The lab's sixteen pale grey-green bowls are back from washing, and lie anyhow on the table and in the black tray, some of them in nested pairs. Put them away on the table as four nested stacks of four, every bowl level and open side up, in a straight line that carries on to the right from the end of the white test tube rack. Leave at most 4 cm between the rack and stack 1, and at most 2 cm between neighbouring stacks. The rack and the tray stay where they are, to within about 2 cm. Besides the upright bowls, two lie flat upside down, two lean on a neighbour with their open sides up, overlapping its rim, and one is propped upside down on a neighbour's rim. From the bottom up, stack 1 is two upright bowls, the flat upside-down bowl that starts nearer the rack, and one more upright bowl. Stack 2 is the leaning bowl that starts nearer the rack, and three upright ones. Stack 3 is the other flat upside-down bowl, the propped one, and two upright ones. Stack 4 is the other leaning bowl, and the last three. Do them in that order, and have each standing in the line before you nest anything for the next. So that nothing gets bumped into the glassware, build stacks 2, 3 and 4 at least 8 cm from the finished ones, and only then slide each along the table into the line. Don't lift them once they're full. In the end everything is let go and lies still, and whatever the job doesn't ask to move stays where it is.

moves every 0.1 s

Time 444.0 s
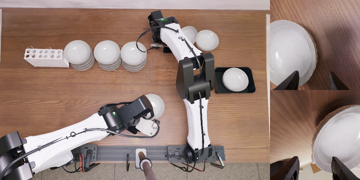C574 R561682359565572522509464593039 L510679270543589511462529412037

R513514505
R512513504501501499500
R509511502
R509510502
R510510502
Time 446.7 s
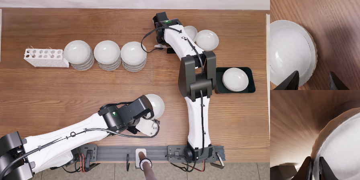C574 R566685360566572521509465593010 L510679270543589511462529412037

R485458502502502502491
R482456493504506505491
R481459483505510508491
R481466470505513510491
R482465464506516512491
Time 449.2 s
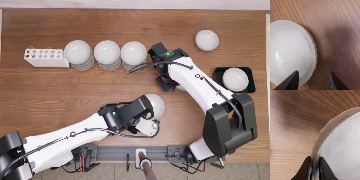C574 R546678306534594506582468548010 L510679270543589511462529412037

R491502503509506507491
R491500504508505507491
R492499504508505507491
R492499504508505507491
R493498504508505506491
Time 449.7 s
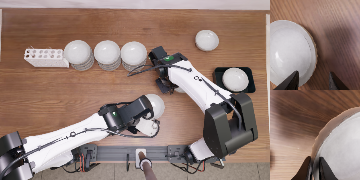C574 R546682306531595506585470544010 L510679270543589511462529412037

R494495505507504505491
R494492505507503505491
R494491505506503504491
R495491504506502504491
R495491504506502504491
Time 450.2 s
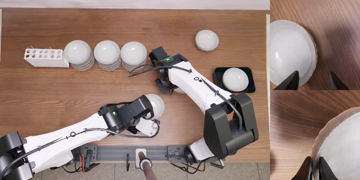C574 R545682306529595508586470541010 L510679270543589511462529412037

R496492503505502503491
R497495502503501502491
R498499501
hold
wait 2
R499506500
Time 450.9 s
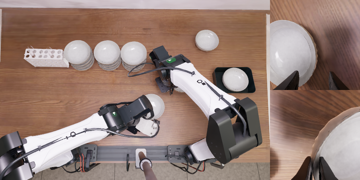C574 R544680307527596512588471538010 L510679270543589511462529412037

R499510500
R500512499
R500513499
R500513500
R500514500
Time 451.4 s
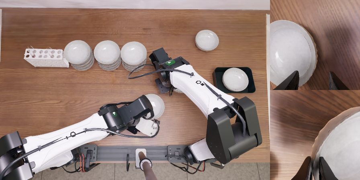C574 R544683307526596513588471538010 L510679270543589511462529412037

R500512500
R500513500
R500513500
R500512499
R500510498
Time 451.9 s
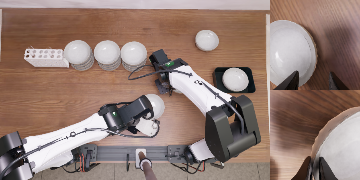C574 R544685307526596513588471538010 L510679270543589511462529412037

R500508499
R501507499
R501507498
R501507498
R501506498
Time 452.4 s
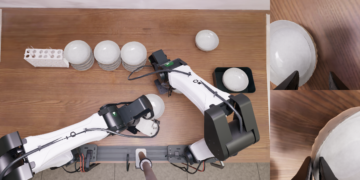C574 R544686307527596512588471538010 L510679270543589511462529412037

R501504499
hold
hold
hold
R500500500500500500529
R500500500500500500529
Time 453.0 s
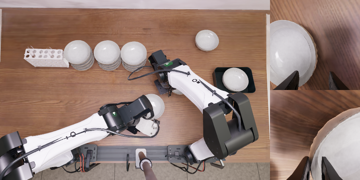C574 R544687307527596512587471539026 L510679270543589511462529412037

R501500500500500500522
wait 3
R498490498
R495480497
R492467495
R488454496
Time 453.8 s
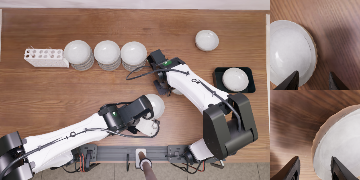C574 R542684306527596510587471540037 L510679270543589511462529412037

R501452497
R516456495
R533469494
R542477496
R545484499
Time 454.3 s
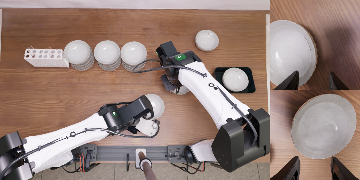C574 R548672306527596512588471536037 L510679270543589511462529412037

R544489498499497499500
R543493498499496499500
R542494500500495500500
R542495503501495500500
R541495505502495501500
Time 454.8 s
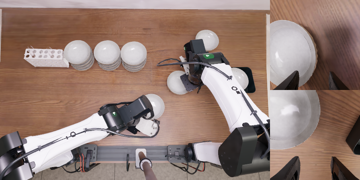C574 R569671305528595508589470535037 L510679270543589511462529412037

R539496506502494501500
R539497506502494501500
R539498506502494501500
R539499507503494501500
R539501507502494501500
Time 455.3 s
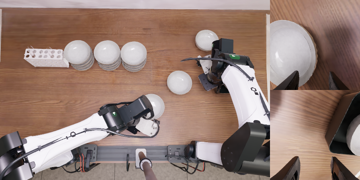C574 R587672306529595509589470535037 L510679270543589511462529412037

R538503507502494501500
R525503507501494501500
R522504508501495501500
R521503509502495501500
R522502510503496501500
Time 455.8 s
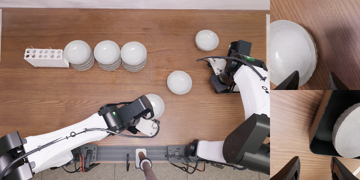C574 R597674305528596508588471538037 L510679270543589511462529412037

R519499510503497501500
R514499511503497501500
R512499512504497501500
R512499511504497501500
R512499511504498500500
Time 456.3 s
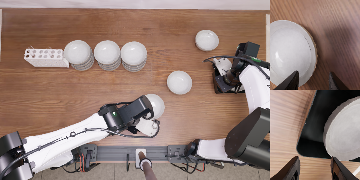C574 R603676306527596508588472538037 L510679270543589511462529412037

R511499511504498500500
R510499510503498501500
R510499509503498501500
R509498509503498501500
R507496510504498500500
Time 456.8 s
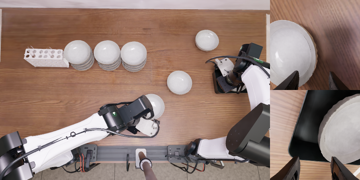C574 R606678306527596508588472539037 L510679270543589511462529412037

R505495510504498500500
R504494510504498500500
R503495509504499501500
R503495508503499501500
R503495508503499501500
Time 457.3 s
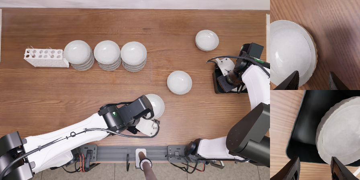C574 R606678307527596509588471539037 L510679270543589511462529412037

R503495507
R501497505
R500498502
hold
hold
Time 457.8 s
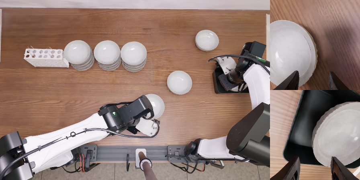C574 R607677309527596511587471539037 L510679270543589511462529412037

hold
R503508501
R504515502
R505518502
R503518501
R502517498
R501517497
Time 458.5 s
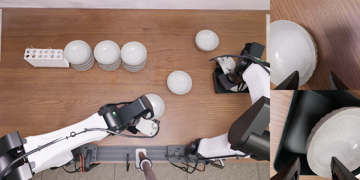C574 R609681311527595512587470539037 L510679270543589511462529412037

R500517496
R499514496
R499513496
R499513496
R499515495
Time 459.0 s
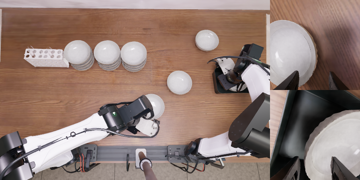C574 R610684311527595513587470539037 L510679270543589511462529412037

R498513494
R498510494
R497508494
R497507494
R497507493
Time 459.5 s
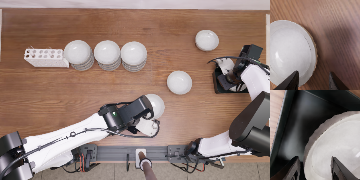C574 R611685312527595513587470539037 L510679270543589511462529412037

R497508493
R497506494
R498504496
R499502499
hold
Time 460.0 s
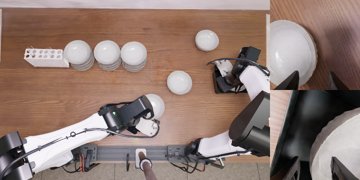C574 R610687310527596511587471539037 L510679270543589511462529412037

hold
hold
R500500500500500500463
R500500500500500500463
R500500500500500500484
R500500499500500500491
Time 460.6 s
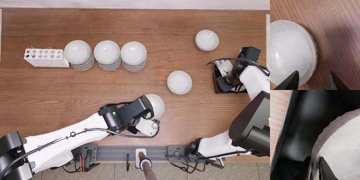C574 R610687310527596512587471539010 L510679270543589511462529412037

R500500499500500500491
R500500499500500500491
R500490499
R499480499
R499467499
R500454500
R499443503503500498491
R497438504504500497491
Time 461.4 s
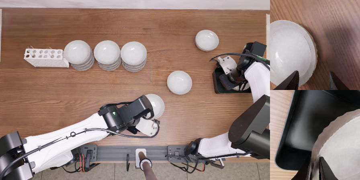C574 R609679309525596509588473540010 L510679270543589511462529412037

R485445500503500498491
R475453497
R464463495
R461468496
R461472496503504498491
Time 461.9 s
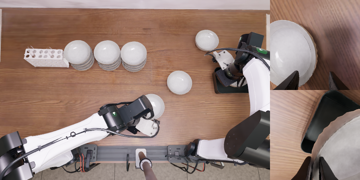C574 R599668309523597510587475543010 L510679270543589511462529412037

R463474497503505497491
R463477497504505496491
R464480496503505496491
R464483495504506497491
R464485494503506497491
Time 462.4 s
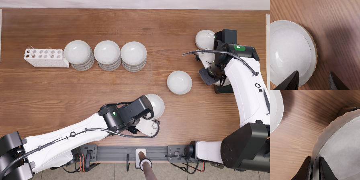C574 R580665309523597510586475544010 L510679270543589511462529412037

R464487493503506497491
R464489493503506497491
R465491494503506497491
R466493494504506496491
R466495495504506496491
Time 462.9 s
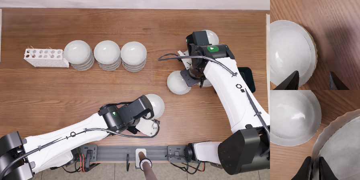C574 R563665308523597511586475544010 L510679270543589511462529412037

R467497495503506496491
R480498496502506497491
R484500497502506497491
R485499499502506497491
R482499499502504496491
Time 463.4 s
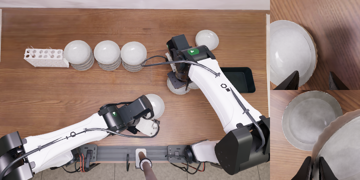C574 R553666307523597511587474541010 L510679270543589511462529412037

R486498500502503496491
R491497502503503497491
R495496503504504497491
R495496503504503497491
R494498504504502497491
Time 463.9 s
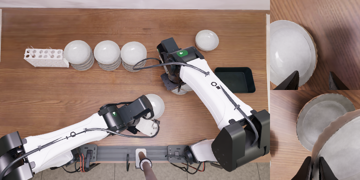C574 R547669305524597509588475541010 L510679270543589511462529412037

R494498504504502497491
R495499504504502497491
R495500504503502497491
R497499503503501496491
R499498503503501496491
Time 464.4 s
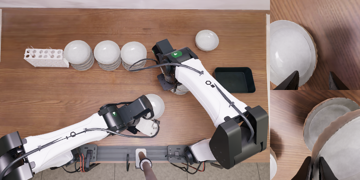C574 R544671306524597509588475540010 L510679270543589511462529412037

R501495503504501497491
R503494503504501497491
R504494503503501496491
R504494502503501496491
R503495502503501497491
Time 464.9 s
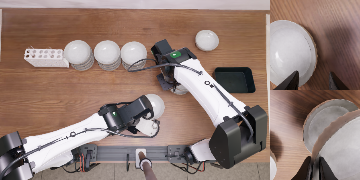C574 R544671306525596510588473540010 L510679270543589511462529412037

R502495501
R501496501
R501496501
R500496500
R500497500
